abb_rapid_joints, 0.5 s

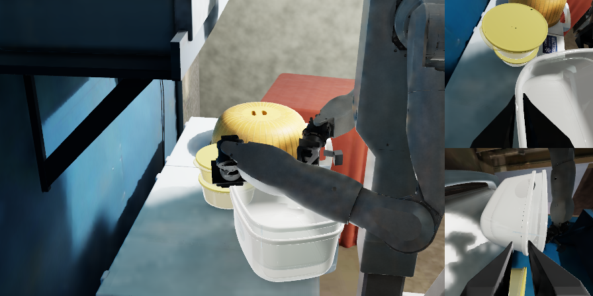R joints 19 -46 34 116 77 32 -6, 270 -10 144, 19 95 -24, 5 24 97, 27. L joints 0 30 -11 -108 -18 30 81, 459 150 178, 7 -67 -74, -98 -18 7, 13. Camera 266 1472 916, 15 -89 -43, -99 -16 0
T_ROB_R: MoveAbsJ [19.1,-45.8,33.9,116.3,77.4,32.0,-6.1], vmax, fine, tool0;
T_ROB_R: g_MoveTo 26.9;
T_ROB_L: MoveAbsJ [0.2,29.8,-11.0,-108.3,-17.7,30.3,81.5], vmax, fine, tool0;
T_ROB_L: g_MoveTo 13.1;

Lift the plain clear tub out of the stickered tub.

T_ROB_R: MoveAbsJ [16.5,-42.2,35.4,115.1,77.7,32.0,-3.4], vmax, fine, tool0;
T_ROB_R: g_MoveTo 0.0;
T_ROB_L: MoveAbsJ [0.5,31.3,-12.0,-108.4,-16.5,31.0,80.4], vmax, fine, tool0;
T_ROB_L: g_MoveTo 0.0;
